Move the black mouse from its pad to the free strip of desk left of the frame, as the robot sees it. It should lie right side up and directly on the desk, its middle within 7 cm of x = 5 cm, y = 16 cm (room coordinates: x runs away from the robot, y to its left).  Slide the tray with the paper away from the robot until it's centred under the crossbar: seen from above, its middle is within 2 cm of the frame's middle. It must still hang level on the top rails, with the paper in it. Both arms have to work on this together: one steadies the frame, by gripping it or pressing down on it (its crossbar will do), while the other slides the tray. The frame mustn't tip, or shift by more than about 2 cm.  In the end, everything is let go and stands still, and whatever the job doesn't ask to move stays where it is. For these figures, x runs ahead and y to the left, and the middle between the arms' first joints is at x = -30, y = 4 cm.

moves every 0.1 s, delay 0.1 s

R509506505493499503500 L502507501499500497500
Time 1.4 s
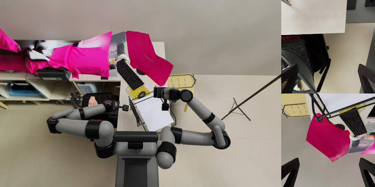C560 R537712378499581559400499500089e601692296 L453771362502600497497497400089e395683313

R518510511486498505500 L502514502498499495500
R523513514482498507460 L502521502497498493461
R520514512483497506460 L503524501496498491461
R521515510483498506460 L504524502497498491475e501507503
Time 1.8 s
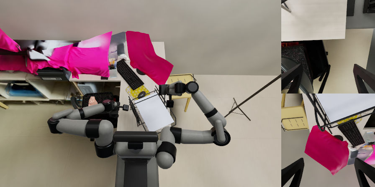C560 R543715381493589544400494497075e601690299 L454774363509599495497495400075e395685313

R521515507483498506460 L503524501497498491500e501506503
R522514503483499507462 L506520501498498491500
R521514501482501507478 L510517504499498490500
R521514497483503506500 L510520498497498490500
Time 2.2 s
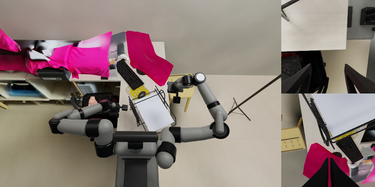C560 R552723383480597516402480498001e599684306 L457783364524597491498491400049e394689313

R522513494483503504500 L508521497498497491500
R520510490484505504500 L510519497499497491500
R519509488485506504500 L512519497499498490500
R516508483486507505500 L511518497499497490500
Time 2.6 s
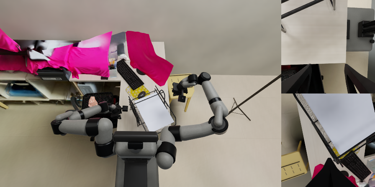C560 R560729379471595492405471510000e598680310 L461790364538592490500489401049e394695314

R516508482486509504500e498480497 L511517497498497491500
R511507480487510505500e498478495 L512517496498497491500
R506505479488509505500 L513517497499496490500
R503505479489510505500 L513517495499496490500
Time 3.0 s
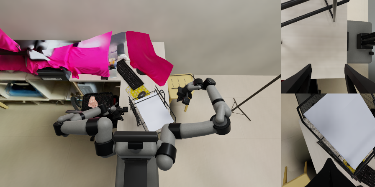C560 R566735370461589476410469530000e598674309 L466796363551586490502487401049e394701313

R502509478488512505500 L512517495499496491500
R500512477489512505500e501491489 L513516496499496491500
R498513478490512505500e499489490 L513515496499496490500
R495514476491514505500 L513515496500496490500
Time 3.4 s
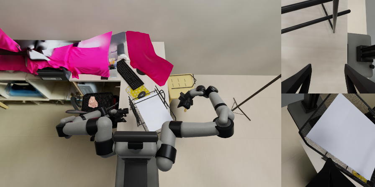C560 R566740360449580469420469551000e598671305 L472802361563577491504485401049e395707313

R493516474492515505500 L513516496500496491500
R495508486497508503500 L508511496499498495500
R495508488498508502500 L508509497499498495500
R492514481497512503500 L510510498500497493500
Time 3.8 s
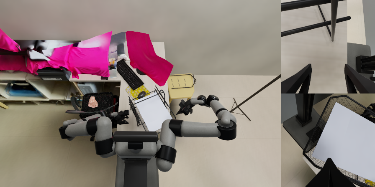C560 R564746351438573470432470567000e598667301 L476806360571570493506484401049e396714312

R495514480496510502500 L508510498500497494500
R493513484497510502500 L508511494499497494500
R491515484498512502500 L510510496499496493500
R492517480497510502500 L508510497499497495500
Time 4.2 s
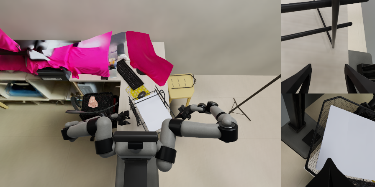C560 R562751345432569477443470577000e597664298 L479809360577564496508484402049e397718311

R491518483498510503500 L509510496499497495500
R489520483499512502500 L510509498500497493500
R488521481498511502500 L509510497500497494500
R487522484499511502500 L509510495499497494500
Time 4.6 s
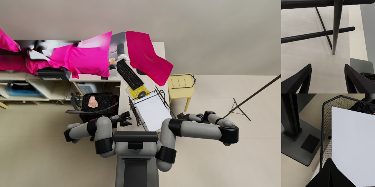C560 R558759336426565486459472587000e596664296 L483811359582557499510483402049e399723310

R488524486500511502500 L509508497499497494500
R486523484499510503500 L508508498500497495500
R489516491500507502500 L506507496500498497500
R491514493500505501500 L505506497499498497500
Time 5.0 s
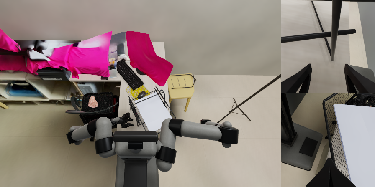C560 R554769329422563497475473593000e597666295 L486815358587550502512481403049e401729308

R491513495501505501500 L504506499500498497500
R491512493500504501500 L504505499500498497500
R492510494500503501500 L504505497
R494508497500503501500 L503505497499499499500
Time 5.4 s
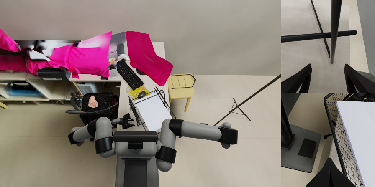C560 R551774327422562503482473594000e598669294 L488816357589546504514481403049e402732307

R494507497 L502503499500499499500
R495506497501502501500 L502503499
R495506497 L502504499500499499500
R495506497500502500500 L501504499
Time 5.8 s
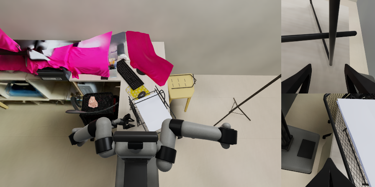C560 R550776326421562506485472595000e598671294 L489817357590544504514480403049e403733307

R495505498 L501504498499499499500
R495504498500501501500 L501503498
R496503499 L501502499
R498502499
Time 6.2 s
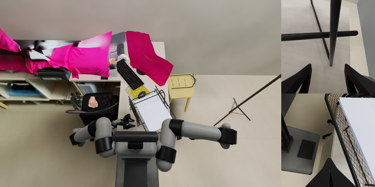C560 R549777325421561507487472595000e598672294 L489817357590543505515480403049e404734307

hold
L500502499
L500502499
L499502499
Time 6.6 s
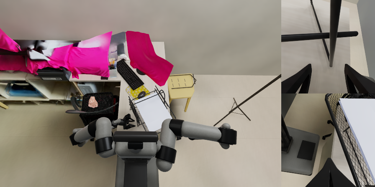C560 R548778325421561507487472595000e598672295 L490817357590543505515480403049e404734307

hold
hold
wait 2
L507501500501499498500
L514501499501499497500
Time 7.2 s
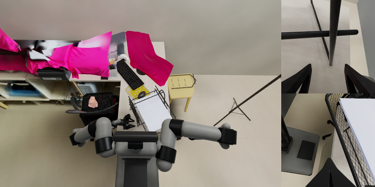C560 R548778325421561507487472595000e599672294 L489818357590543505515480403049e404734307

L523502498500499496481
L526503499501498496481
L517503499501499497460
L506501499501500499472
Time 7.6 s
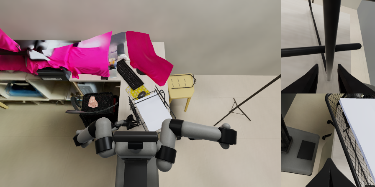C560 R548778325421561507487472595000e599672294 L498818357592538507516479404021e408739306

L499501501501500501486
L499500501501500501493
L499500500501500501493
L498500501501500501493
R498503503
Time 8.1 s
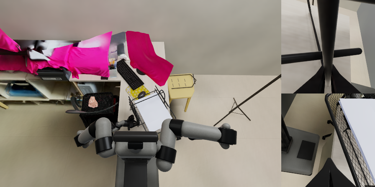C560 R548778325421561507487472595000e599672295 L499818356593537508517479404008e409740306

R495505505
R492504512
R491502518
R487500527
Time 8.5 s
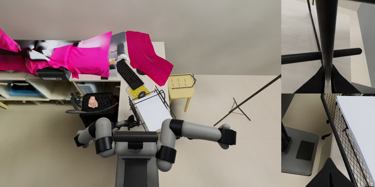C560 R547780327421561508488472595000e599675295 L499818356593537508517480403008e409740306

R483499531
R487497522
R489497521
R489499521
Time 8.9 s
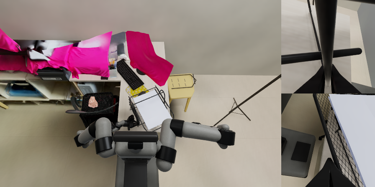C560 R542780336421561507488473596000e601679295 L499818357592537508517480403008e409740306

R488497526
R492497515
R494497512
R494498512
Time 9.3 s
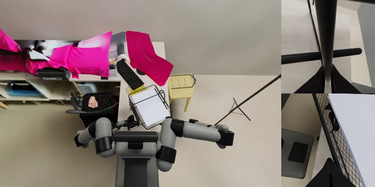C560 R539780343421561507488473596000e601682296 L499818357592537508517480403008e409740306

R494497515
R495497512
R496497510
R497498508
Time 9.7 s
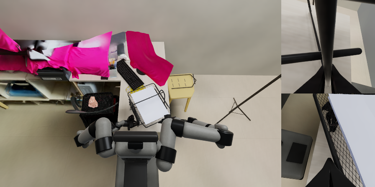C560 R537780347421561507488473596000e602685297 L499818357592537508517480403008e408740306

R498498508
R498498508
R498497509
R498497508
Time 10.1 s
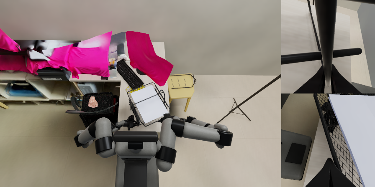C560 R535780349421560507488473596000e602686297 L499818357592537508517480403008e408740306

R499498505
R500498504
R500498503
R501498503
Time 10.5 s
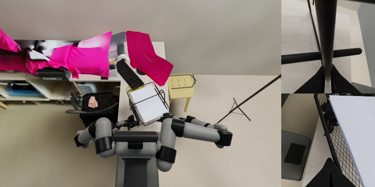C560 R535780350421560507488473595000e602687297 L499818357592537508517480403008e408740306

R501498503
R500498502
hold
hold
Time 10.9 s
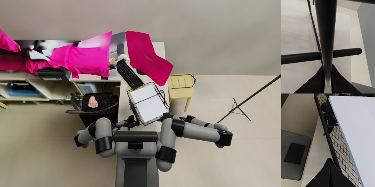C560 R535780350421560507487473595000e602687297 L499818357592537508517480403008e408740306

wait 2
L500500500500500500540
L500500500500500500540
L501500500500500500534
L502499500500500500514
L502499500
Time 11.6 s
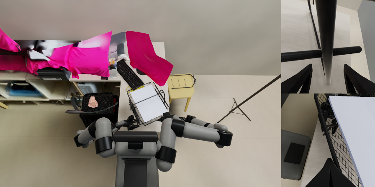C560 R535779350421561507487472595000e602686297 L498819356592538508517480403048e408740306

hold
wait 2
R505502490499501500500 L494498499494497496500
R510504481499502501500 L486495499488493493500
R515507471497504502500 L483494497487492493500
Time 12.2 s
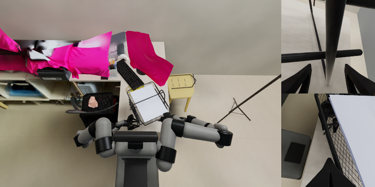C560 R536779350421561508488472595000e602685297 L498817357593535510519475405049e408740305

R515511463495506503500 L484495493488493494500
R516510468496506501500 L490494493491495494500
R514515472496507502500 L488491493490495493500
R512520472496509504500 L486487491487493491500
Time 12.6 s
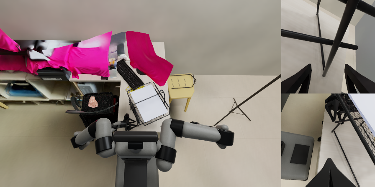C560 R541782339420559511495475597000e601683296 L492815356595528514526458413049e404737303

R507529476495511506500 L486482487486493491500
R499531486496512508500 L488480483485494491500
R490532500498514508500 L493479482486495491519
R486533507498514508500 L496480483488495491519
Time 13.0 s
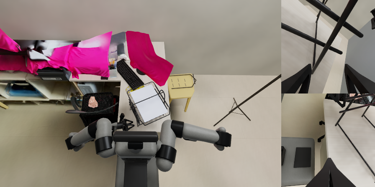C560 R544793333419554521511480597000e602691295 L487807353596519520528440425053e399731300

R488526510499511506500 L498484486491496493511
R488525513500512505500 L501483486491496493500
R486525517501513505500 L503480487491496492500
R485525518501513506500 L503480487491496492500
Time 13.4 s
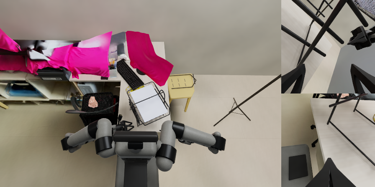C560 R540803339419548534529482594000e601706293 L487800348596512524525427436067e396726298

R483522520500513506540 L503481488491496493500
R483521524500513505540 L505479488491496492500
R482518525501513505540 L506479489491495492500
R483515526501513504540 L506481490491495493500
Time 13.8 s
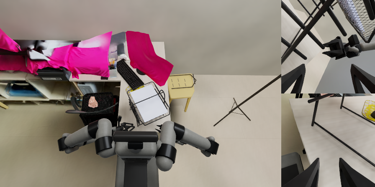C560 R534812349423542548545483588036e598720291 L489792344596505529520417448067e394722296

R482513527500513504538 L508480490491495493500
R482510529501512505524e484532490 L508481492491495493500
R484506530501512504508e484529491 L509481493491494493500
R482505527499511504500 L510482495490494493500
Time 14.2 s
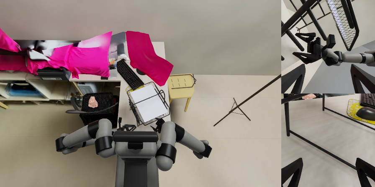C560 R529815360430538560559483579079e593731289 L492784341594499534514410458067e393719295

R481502524499510505500 L510483495491494493500
R484499529500510504500 L512485498491494493500
R488499533500511503500 L515485500489493493500
R490498529501509502500e483519498 L515486501491494493500
